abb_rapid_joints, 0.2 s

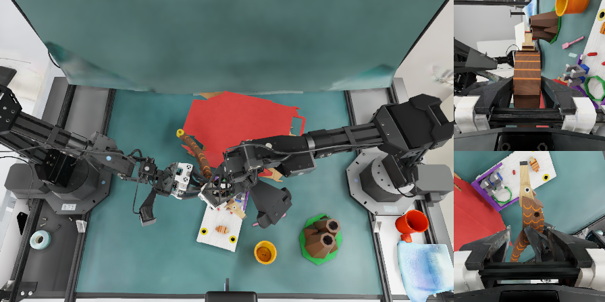R joints 13 17 -22 -7 82 -123, -88 15 243, 5 26 -96, -73 67 14, 53. L joints -10 -10 53 0 -29 90, -76 46 192, -18 -95 -25, 5 25 -97, 36. Camera -304 -1 906, 42 1 -91, 0 -100 -1
T_ROB_R: MoveAbsJ [13.5,17.0,-22.3,-7.0,81.9,-123.2], vmax, fine, tool0;
T_ROB_R: g_MoveTo 53.5;
T_ROB_L: MoveAbsJ [-10.1,-9.8,52.8,0.5,-28.7,90.3], vmax, fine, tool0;
T_ROB_L: g_MoveTo 35.6;

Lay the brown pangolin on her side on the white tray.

T_ROB_R: MoveAbsJ [13.5,17.0,-22.1,-7.1,81.8,-122.8], vmax, fine, tool0;
T_ROB_R: g_MoveTo 54.1;
T_ROB_L: MoveAbsJ [-9.8,-10.0,52.2,0.4,-28.5,90.0], vmax, fine, tool0;
T_ROB_L: g_MoveTo 0.0;
